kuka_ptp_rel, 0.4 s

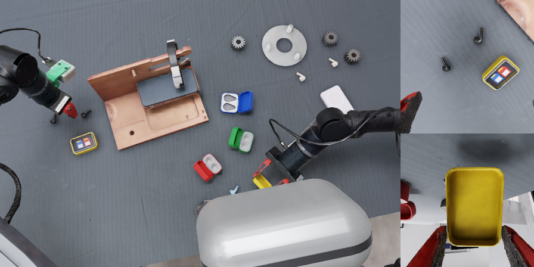R joints 11 129 -54 8 -50 122, 235 -99 79, -36 65 -67, -88 -48 0, 47. L joints -38 138 -103 3 86 8, 528 373 154, 0 0 -100, -68 -73 0, 98. Camera 165 84 1024, 24 -5 -97, -21 -98 0

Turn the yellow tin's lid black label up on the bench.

R: PTP_REL {A1 -2.37, A2 0.69, A3 -2.33, A4 -0.45, A5 0.78, A6 -2.65}
R: GRIP(45.4)
L: GRIP(98.8)
